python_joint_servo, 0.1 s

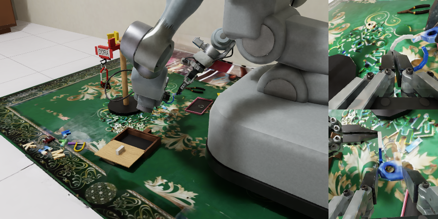R joints -60 44 -26 99 63 -19 10, 322 -66 97, 38 52 -76, 39 -84 -37, 35. L joints 44 -52 45 -72 -17 -22 6, 371 -17 94, 39 -81 -43, -92 -34 -21, 3. Camera -365 993 696, 51 -71 -48, -81 -58 -1
right.servo_j([-1.054, 0.763, -0.455, 1.723, 1.099, -0.328, 0.171])
right.gripper.move(0.035)
left.servo_j([0.771, -0.915, 0.792, -1.250, -0.291, -0.376, 0.112])
left.gripper.move(0.003)

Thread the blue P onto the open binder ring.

right.gripper.move(0.000)
left.servo_j([0.771, -0.917, 0.793, -1.252, -0.288, -0.378, 0.110])
left.gripper.move(0.000)
